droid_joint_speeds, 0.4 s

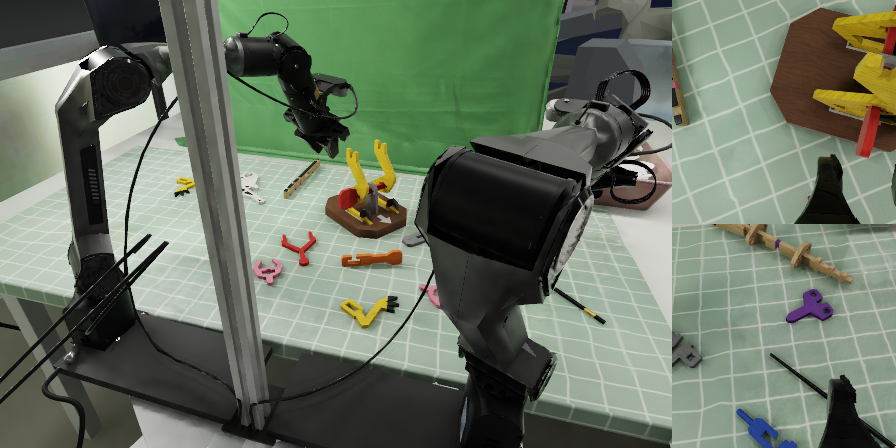R joints -27 55 -43 28 38 -38, 278 -369 227, 75 -7 -66, -9 -100 1, 34. L joints -38 101 -92 15 56 -24, 389 52 195, 50 -14 -85, -35 -93 -5, 32. Camera -390 -207 531, 81 25 -54, 29 -96 0

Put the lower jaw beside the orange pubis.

[0.00, 0.00, 0.00, 0.00, 0.00, 0.00, 0.67, 0.14, 0.00, 0.12, 0.18, -0.04, -0.38, 0.68]
